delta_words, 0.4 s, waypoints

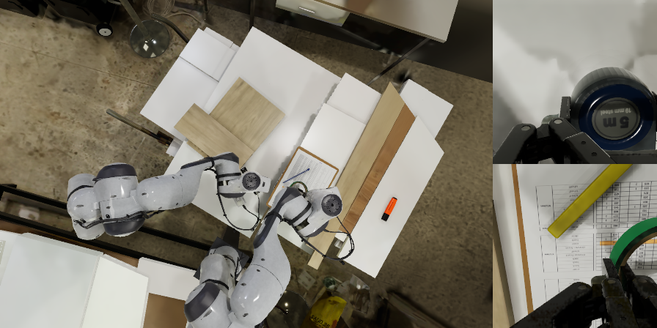R 269 1095 -83, 0 100 0, -87 1 50, 7. L 23 1246 -11, 0 100 0, -51 0 86, 67. Camera 1309, 0 100 6, 100 0 0

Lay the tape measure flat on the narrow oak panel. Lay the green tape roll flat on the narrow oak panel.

R up 12 tipaway 0 close 7 L left 1 up 11 near 1 tipaway 0 close 41
